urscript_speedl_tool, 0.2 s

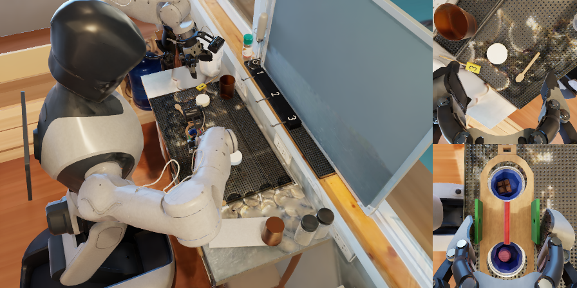R -58 949 772, -26 70 67, 93 0 37, 82. L -59 868 1058, 33 93 -16, -41 -1 -91, 96. Camera 1082, 0 78 62, 100 0 0

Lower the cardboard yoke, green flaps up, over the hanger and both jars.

speedl(in_tool([-0.001, 0.002, 0.002, -0.06, -0.09, 0.01]), a=5) # right
rq_move(167) # right
speedl(in_tool([0.000, 0.000, 0.000, 0.00, 0.00, 0.00]), a=5) # left
rq_move(48) # left
